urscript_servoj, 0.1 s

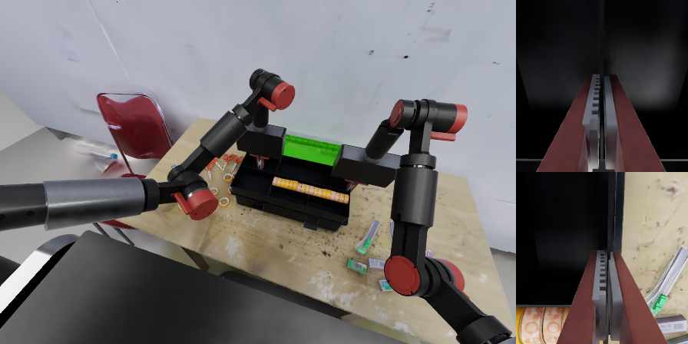R joints 154 -118 -78 -61 -29 114 5, 530 -132 135, 14 0 -99, -1 -100 0, 2. L joints -138 -116 114 -64 -2 117 -35, 544 155 124, 0 0 -100, -1 -100 0, 2. Torso joints 425. Base. Head 18 52. Camera 106 18 660, 59 20 -78, 30 -95 -1
servoj([2.6822, -2.0652, -1.3577, -1.0587, -0.5005, 1.9938, 0.0851]) # right
rq_move(248) # right
servoj([-2.4094, -2.0252, 1.9831, -1.1202, -0.0353, 2.0473, -0.6108]) # left
rq_move(246) # left
set_torso([0.425])
set_base([0.000, 0.000, 0.0000])
set_head([0.3139, 0.9069])

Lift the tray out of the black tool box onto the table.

servoj([2.6481, -2.0760, -1.3778, -1.1218, -0.5071, 2.0233, 0.0732]) # right
rq_move(255) # right
servoj([-2.3682, -2.0301, 1.9990, -1.1963, -0.0195, 2.0912, -0.6190]) # left
rq_move(255) # left
set_base([0.000, 0.000, -0.0001])
set_head([0.3138, 0.9057])
